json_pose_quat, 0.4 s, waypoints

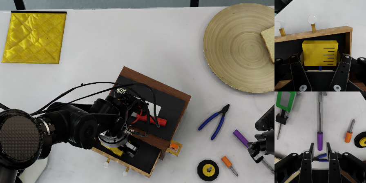R 335 -324 67, 21 22 -95, -65 76 3, 29. L 340 56 80, 0 1 -100, 58 81 0, 65. Camera 101 5 1175, 33 -1 -94, -3 -100 0
{"right": {"position": [0.335, -0.324, 0.067], "rotation": [0.140, -0.340, 0.928, 0.067], "gripper": 0.029}, "left": {"position": [0.340, 0.056, 0.080], "rotation": [0.003, -0.307, -0.952, -0.002], "gripper": 0.065}}

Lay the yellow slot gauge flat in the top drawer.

{"right": {"position": [0.335, -0.324, 0.066], "rotation": [0.143, -0.341, 0.927, 0.068], "gripper": 0.030}, "left": {"rotation": [0.002, -0.308, -0.952, -0.003], "gripper": 0.076}}
